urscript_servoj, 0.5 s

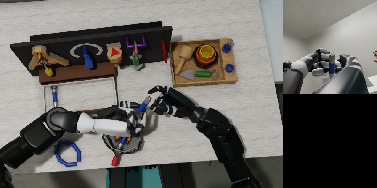R joints -31 -18 16 4 57 19 26, 443 -24 252, -8 73 68, 88 37 -30, 44, tips -6 61 201, 1 119 199, -12 80 139, -35 88 135, -57 99 133. L joints -65 46 -70 2 111 15 52, 426 9 228, 65 -72 -23, -68 -69 26, 15, tips -15 90 186, -7 158 172, 5 111 123, 28 117 119, 51 127 115. Camera 150 28 1231, 30 -2 -95, -6 -100 0
servoj([-0.5466, -0.3169, 0.2708, 0.0650, 0.9880, 0.3264, 0.4546]) # right
rq_move(138) # right
set_thumb([-0.006, 0.061, 0.201]) # right
set_index([0.001, 0.119, 0.199]) # right
set_middle([-0.012, 0.080, 0.139]) # right
set_ring([-0.035, 0.088, 0.135]) # right
set_little([-0.057, 0.099, 0.133]) # right
servoj([-1.1294, 0.8032, -1.2296, 0.0321, 1.9433, 0.2545, 0.9088]) # left
rq_move(216) # left
set_thumb([-0.015, 0.090, 0.186]) # left
set_index([-0.007, 0.158, 0.172]) # left
set_middle([0.005, 0.111, 0.123]) # left
set_ring([0.028, 0.117, 0.119]) # left
set_little([0.051, 0.127, 0.115]) # left

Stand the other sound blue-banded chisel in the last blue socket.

servoj([-0.5717, -0.3557, 0.4055, 0.0639, 1.0589, 0.2371, 0.3774]) # right
rq_move(216) # right
set_thumb([-0.007, 0.071, 0.199]) # right
set_index([0.000, 0.112, 0.197]) # right
rq_move(255) # left
set_index([-0.007, 0.159, 0.172]) # left
